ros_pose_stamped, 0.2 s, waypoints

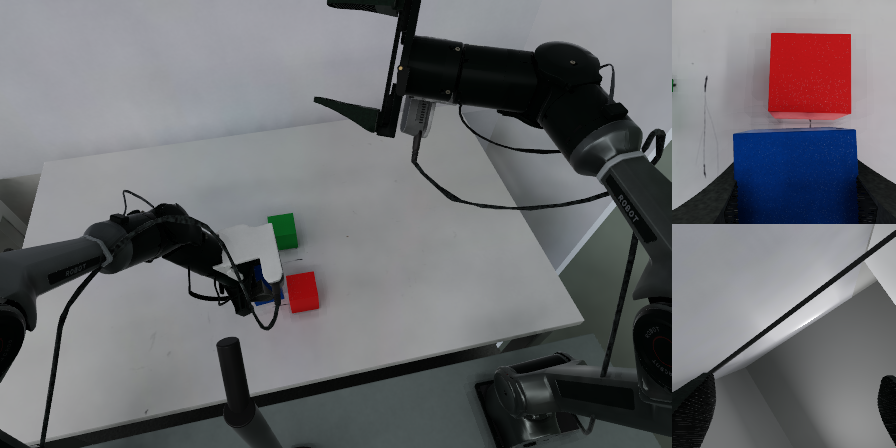R 288 -88 447, 41 91 3, -54 27 -80, 93. L 254 41 65, 6 -47 -88, -100 -6 -3, 47. Camera -107 -14 700, 58 -11 -81, -19 -98 -1
right_pose: {position: {x: 0.2879, y: -0.0879, z: 0.4471}, orientation: {x: -0.599, y: 0.354, z: 0.082, w: 0.713}}
right_gripper: {position: 0.0933}
left_pose: {position: {x: 0.2537, y: 0.0412, z: 0.0652}, orientation: {x: 0.706, y: -0.666, z: 0.186, w: 0.155}}
left_gripper: {position: 0.0471}

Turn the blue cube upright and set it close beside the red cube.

left_pose: {position: {x: 0.2481, y: 0.0464, z: 0.0522}, orientation: {x: 0.696, y: -0.681, z: 0.175, w: 0.145}}
left_gripper: {position: 0.0021}
